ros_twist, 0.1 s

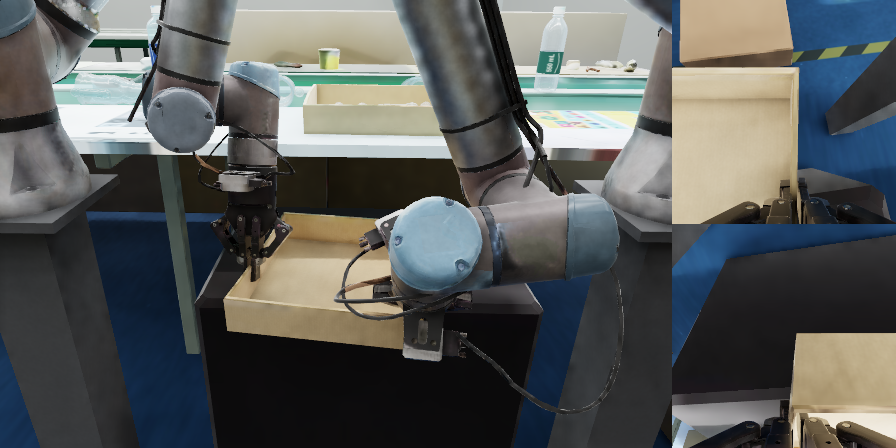R 59 -112 -173, 72 -11 -68, 15 99 -1, 7. L 142 148 -173, -24 4 -97, 15 99 0, 7. Camera -528 1 217, 91 1 -41, 2 -100 1

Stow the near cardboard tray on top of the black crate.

right_twist: {linear: {x: 0.030, y: 0.002, z: -0.029}, angular: {x: 0.00, y: 0.00, z: 0.00}}
right_gripper: {position: 0.000}
left_twist: {linear: {x: 0.031, y: 0.001, z: -0.034}, angular: {x: 0.00, y: 0.00, z: 0.00}}
left_gripper: {position: 0.000}
